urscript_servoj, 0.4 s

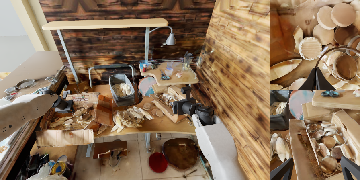R joints -10 -11 7 104 -9 -51 7, 687 -176 197, 85 23 -47, 26 -97 0, 71. L joints 68 54 -90 -56 90 47 11, 738 473 75, 35 -22 -91, -9 -98 20, 3. Torso joints -345. Base. Camera 154 58 733, 77 1 -64, 0 -100 -1
servoj([-0.1759, -0.1953, 0.1197, 1.8233, -0.1649, -0.8838, 0.1251]) # right
rq_move(53) # right
servoj([1.1924, 0.9457, -1.5655, -0.9829, 1.5744, 0.8267, 0.1855]) # left
rq_move(247) # left
set_torso([-0.345])
set_base([0.000, 0.000, 0.0000])

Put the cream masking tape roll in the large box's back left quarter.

rq_move(51) # right
servoj([1.1470, 0.9219, -1.5019, -0.9103, 1.7099, 0.7595, -0.0914]) # left
rq_move(255) # left
set_base([0.000, 0.000, -0.0003])
